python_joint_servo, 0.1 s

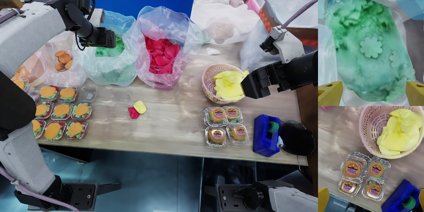R joints 2 77 87 -76 -5 -17, 287 -282 268, 40 11 -91, 35 -94 4, 94. L joints -10 123 116 -48 -3 -5, 546 229 181, 57 -4 -82, -6 -100 1, 67. Camera 53 -3 569, 46 0 -89, 1 -100 1
right.servo_j([0.043, 1.340, 1.517, -1.333, -0.088, -0.293])
right.gripper.move(0.094)
left.servo_j([-0.167, 2.153, 2.027, -0.843, -0.044, -0.087])
left.gripper.move(0.067)

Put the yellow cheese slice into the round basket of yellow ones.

right.servo_j([0.138, 1.354, 1.457, -1.272, -0.094, -0.347])
left.servo_j([-0.168, 1.972, 1.824, -0.823, -0.060, -0.096])
